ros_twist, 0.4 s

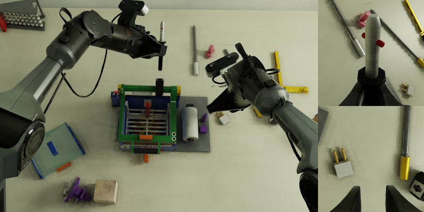R 357 -225 111, 20 -21 -96, 36 -89 28, 24. L 468 -20 171, 26 -69 -67, -51 -69 52, 14. Camera 3 2 849, 42 -3 -91, 0 -100 4

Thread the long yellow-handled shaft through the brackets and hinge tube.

right_twist: {linear: {x: 0.019, y: -0.073, z: -0.035}, angular: {x: -0.02, y: 0.11, z: -0.05}}
right_gripper: {position: 0.025}
left_twist: {linear: {x: -0.001, y: 0.000, z: -0.005}, angular: {x: 0.01, y: 0.01, z: -0.01}}
left_gripper: {position: 0.000}
